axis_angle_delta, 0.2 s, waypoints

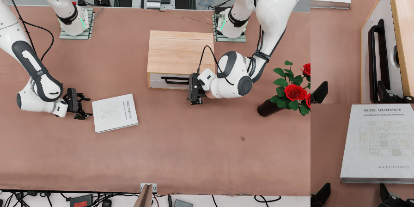R 560 -348 17, -17 62 -76, 97 24 -2, 89. L 499 196 145, -30 -41 -86, -95 4 32, 89. Camera 880 23 1045, -32 0 -95, -1 100 1

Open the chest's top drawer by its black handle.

right position: -0.1 1.6 -0.6; rotation: 0.16 -0.60 -0.78 1.3
left position: -0.4 -0.2 -0.9; rotation: -0.06 -0.95 0.31 0.7; gripper: 8.9
